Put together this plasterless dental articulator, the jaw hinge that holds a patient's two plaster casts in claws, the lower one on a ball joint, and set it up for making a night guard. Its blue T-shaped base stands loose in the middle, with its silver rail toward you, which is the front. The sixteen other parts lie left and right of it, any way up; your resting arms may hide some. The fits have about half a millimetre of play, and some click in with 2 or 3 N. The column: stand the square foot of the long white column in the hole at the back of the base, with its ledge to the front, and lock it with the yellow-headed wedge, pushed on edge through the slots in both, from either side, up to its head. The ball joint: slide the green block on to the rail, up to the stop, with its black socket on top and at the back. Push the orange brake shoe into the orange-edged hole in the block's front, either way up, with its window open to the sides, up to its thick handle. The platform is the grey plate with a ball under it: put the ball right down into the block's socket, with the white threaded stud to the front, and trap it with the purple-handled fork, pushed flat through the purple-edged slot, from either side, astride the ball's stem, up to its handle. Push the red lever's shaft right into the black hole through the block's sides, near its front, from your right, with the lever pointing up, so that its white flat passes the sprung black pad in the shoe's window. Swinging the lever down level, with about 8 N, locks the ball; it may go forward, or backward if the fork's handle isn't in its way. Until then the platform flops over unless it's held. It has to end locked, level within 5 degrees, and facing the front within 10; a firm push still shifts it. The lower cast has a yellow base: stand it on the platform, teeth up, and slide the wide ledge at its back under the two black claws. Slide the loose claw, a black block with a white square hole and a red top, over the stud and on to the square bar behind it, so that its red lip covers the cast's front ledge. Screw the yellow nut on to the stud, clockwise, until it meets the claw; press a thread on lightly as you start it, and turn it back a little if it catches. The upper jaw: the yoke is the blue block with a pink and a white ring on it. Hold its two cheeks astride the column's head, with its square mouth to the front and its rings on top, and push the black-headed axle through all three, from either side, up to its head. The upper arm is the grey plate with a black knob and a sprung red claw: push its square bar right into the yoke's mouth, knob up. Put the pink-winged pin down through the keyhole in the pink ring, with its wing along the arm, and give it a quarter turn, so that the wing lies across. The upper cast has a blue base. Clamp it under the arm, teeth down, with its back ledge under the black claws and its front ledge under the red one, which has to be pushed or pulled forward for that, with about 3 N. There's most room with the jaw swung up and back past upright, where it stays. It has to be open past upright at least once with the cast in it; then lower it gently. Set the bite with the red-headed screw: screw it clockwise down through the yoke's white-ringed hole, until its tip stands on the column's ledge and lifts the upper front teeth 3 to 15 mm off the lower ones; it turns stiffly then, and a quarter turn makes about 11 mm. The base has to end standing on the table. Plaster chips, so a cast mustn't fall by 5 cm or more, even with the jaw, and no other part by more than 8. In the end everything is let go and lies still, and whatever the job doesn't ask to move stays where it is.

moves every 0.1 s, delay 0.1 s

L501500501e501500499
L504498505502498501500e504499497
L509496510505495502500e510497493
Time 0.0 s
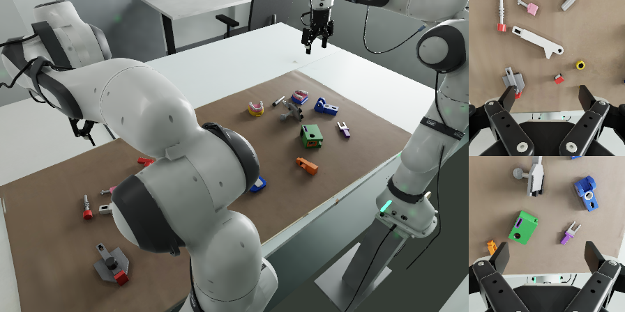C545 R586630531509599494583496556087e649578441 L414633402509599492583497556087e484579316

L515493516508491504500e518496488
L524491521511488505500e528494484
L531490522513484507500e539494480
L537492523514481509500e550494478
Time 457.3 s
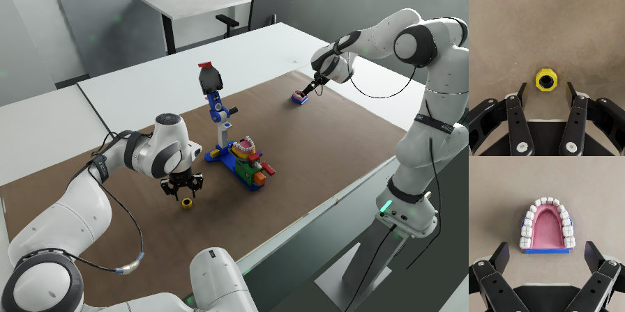C545 R594703571462587532564500577087e646586459 L458704405503600499598497520055e421627292

L501515499
L502512498
L502511497
L502511497
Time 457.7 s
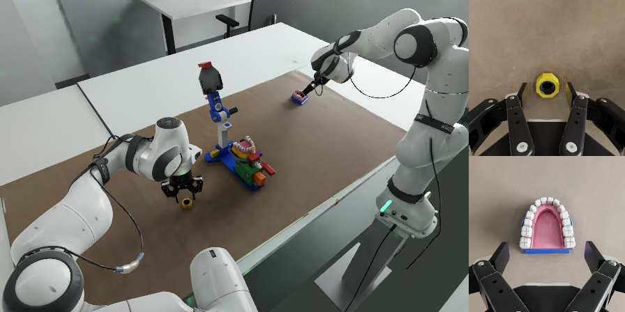C545 R594703571462587532564500577087e646586459 L457708405503600498598498519055e420628293

L502509497
L503510496
L503510496
L504509497
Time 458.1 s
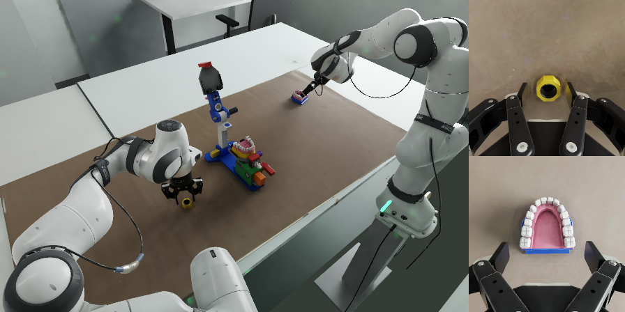C545 R594703571462587532564500577087e646586459 L457710405502600498598498519055e420629293

L504507497
L504505497
L504503497
L503502497
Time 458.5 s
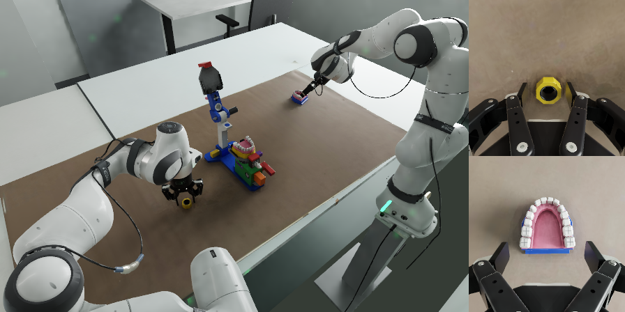C545 R594703571462587532564500577087e646586459 L457712405502600498598498518055e420629293

L503502497
L502501497
L500501498
hold
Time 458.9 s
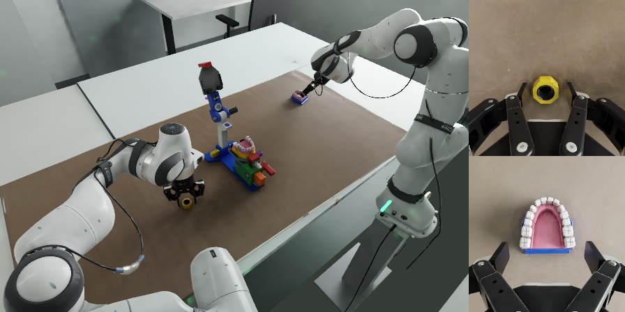C545 R594703571462587532564500577087e646586459 L458712405501600499598499519055e420629293

L498500499
hold
hold
hold
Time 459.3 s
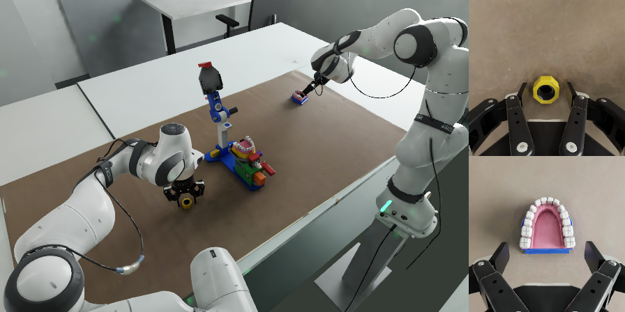C545 R594703571462587532564500577087e646586459 L458713405501600499598499520055e420628293

hold
hold
hold
hold
L501499500500500500460
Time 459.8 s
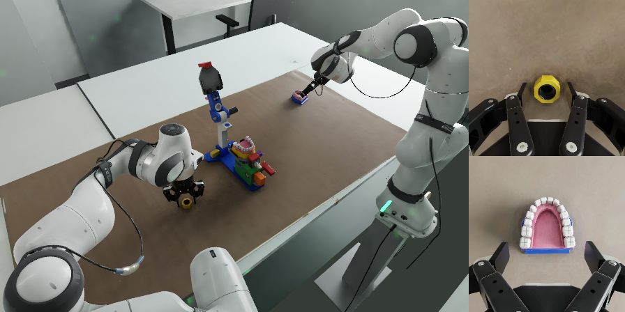C545 R594703571462587532564500577087e646586459 L458713404501600499598499520055e420628293

L501499500500500500460
L500499500500499500460
L500499500500499500462
L500499500500499500466
